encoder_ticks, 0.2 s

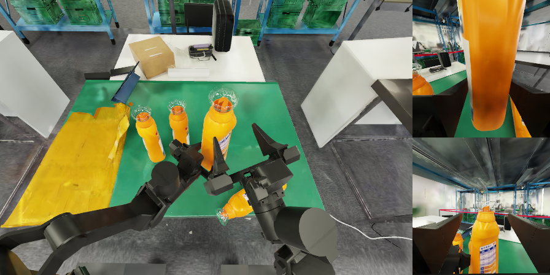R joints 31 47 28 37 7 -3, 282 -103 461, 87 39 31, 41 -91 1, 85. L joints -43 98 39 55 -3 1, 353 -65 284, 76 -64 -6, -64 -76 -2, 60. Camera 68 -34 762, 57 -2 -82, 1 -100 3
2406,2578,2365,2466,2128,2017,85,1562,3160,2489,2679,2016,2062,60

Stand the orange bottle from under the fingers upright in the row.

2406,2578,2365,2466,2128,2017,85,1569,3249,2543,2718,1981,2055,19
